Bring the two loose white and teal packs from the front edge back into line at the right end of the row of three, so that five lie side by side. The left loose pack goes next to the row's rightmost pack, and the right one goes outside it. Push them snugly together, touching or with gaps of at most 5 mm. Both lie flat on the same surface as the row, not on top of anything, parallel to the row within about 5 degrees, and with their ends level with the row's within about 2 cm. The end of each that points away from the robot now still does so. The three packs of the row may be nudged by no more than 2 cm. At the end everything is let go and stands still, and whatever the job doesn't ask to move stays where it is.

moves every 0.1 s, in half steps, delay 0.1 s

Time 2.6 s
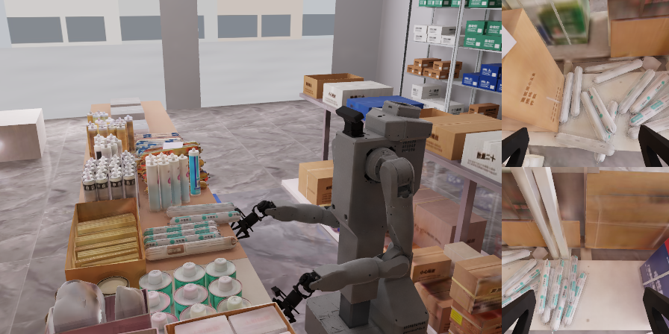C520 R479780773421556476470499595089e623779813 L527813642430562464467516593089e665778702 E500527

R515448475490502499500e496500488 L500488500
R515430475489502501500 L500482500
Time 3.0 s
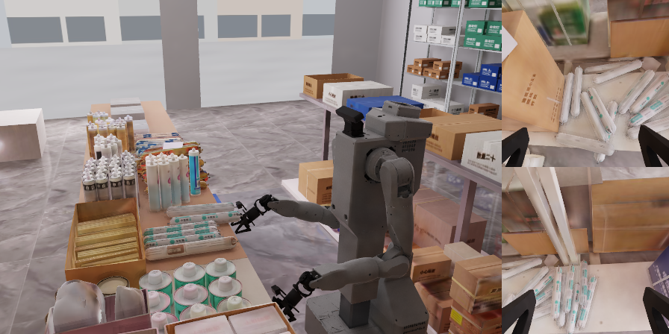C520 R482770767421555474473507596089e621778814 L527811642430562464467516593089e665778702 E500527

R512438489496502501500 L501482498
R510424482493502502500 L501476498
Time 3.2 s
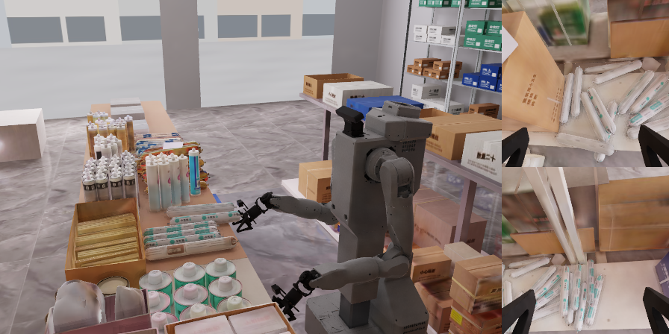C520 R483766766421556473473509596089e617778822 L527810642431562464467516593089e665778702 E500527

R509446480493502502500e463490534 L499482497
R514450471492498499500 L501482498
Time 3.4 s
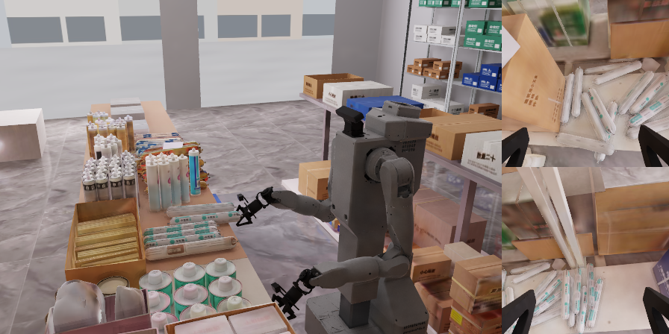C520 R484759765421554473475512596089e612777827 L527808642430562464467516593089e666778702 E500527

R512442483492502499500 L501480498
R515432475490502499500 L501474498
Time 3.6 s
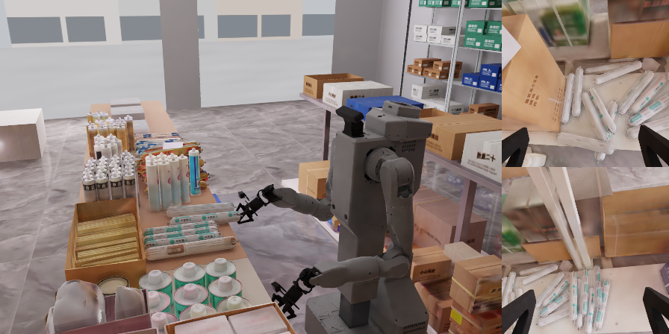C520 R485754762421554472475514596089e609776828 L527807642431562464467516593089e666778702 E500527

R510446478491502501500 L501482498
R511448474491500501500 L501484498
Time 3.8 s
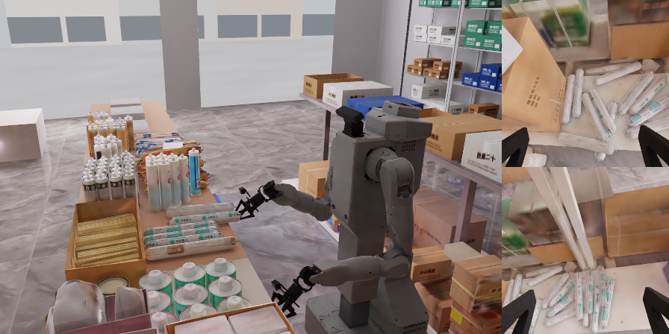C520 R486747761420553471476517596089e606776827 L527805642431562464467517593089e666778702 E500527

R515444475490502499500e472496484 L501480498
R518434466488502498500 L499476497
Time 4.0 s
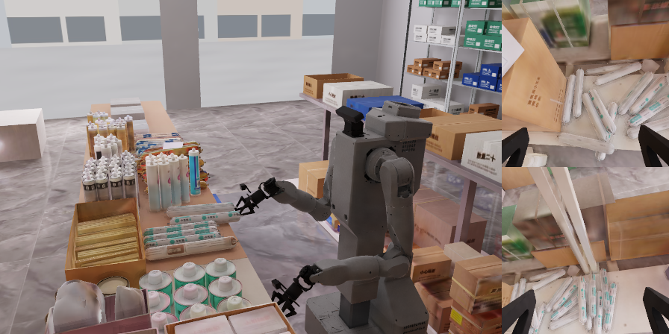C520 R487743760420553471478519596089e604775826 L527804642431563464467517593089e666778701 E500527

R512444472491500501500 L499480497
R510446472489502501500 L499480497
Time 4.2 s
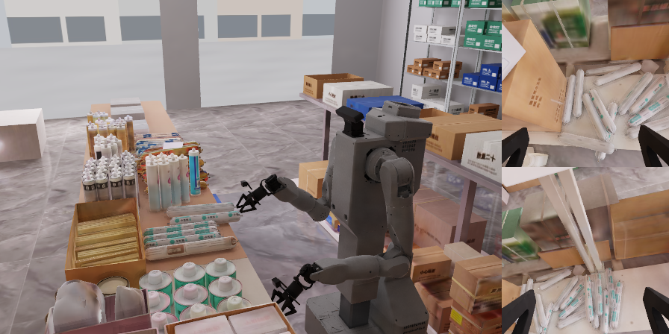C520 R488737757420551470478522595089e601775824 L527802642431562464467517593089e666778701 E500527

R516444467488502498500 L499478497
R518436460484502497500 L497474497
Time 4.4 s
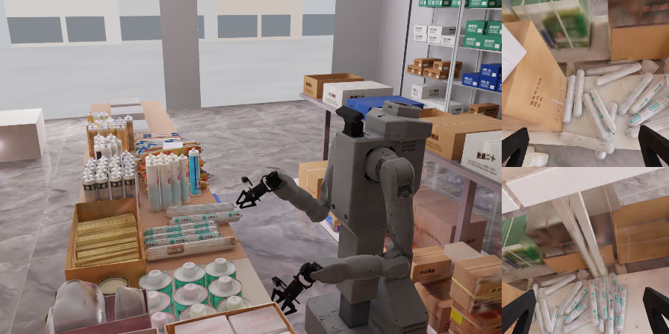C520 R488732756419550469479525595089e600774820 L528801642431563464467517593089e666778701 E500527

R516446465489500496500 L497476497
R514440467490502499500 L501474498
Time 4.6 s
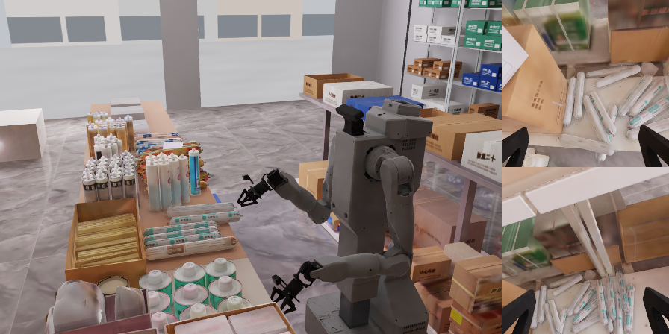C520 R490727752419549467480530593089e601773814 L527798642430562464467517593089e666775701 E500527

R512436464488504498500e522456431 L500474500e497454508
R513430456486504497500 L500474500
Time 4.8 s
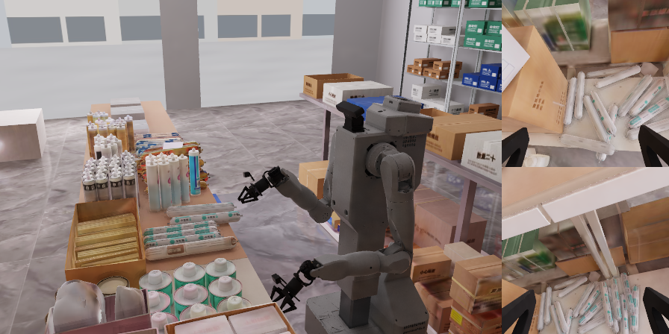C520 R491723750419548467481532593089e603769809 L527797642430562464467517593089e666772701 E500527

R514446460489502496500 L500478500
R509446461501498498478 L502482501
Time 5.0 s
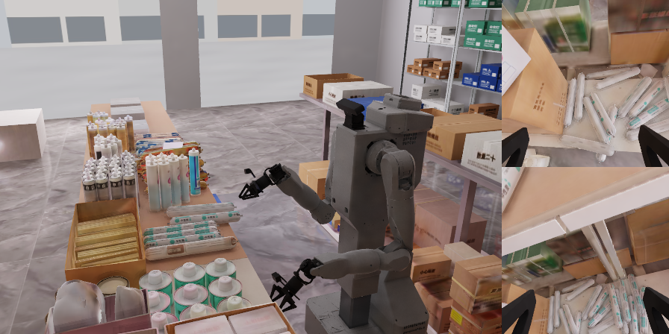C520 R492717746418547466483536592089e605766802 L527795642430562464467516593089e665769702 E500527

R506446458509498503478 L500484500
R506458470511498498488 L500490500
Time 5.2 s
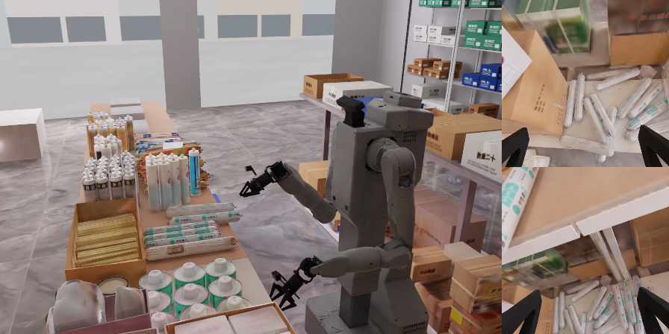C520 R493713742418546466482535592073e605763799 L527794642430562464467516593089e665765702 E500527

R505452468509498499500 L501486503
R504464482508500494500 L501488503
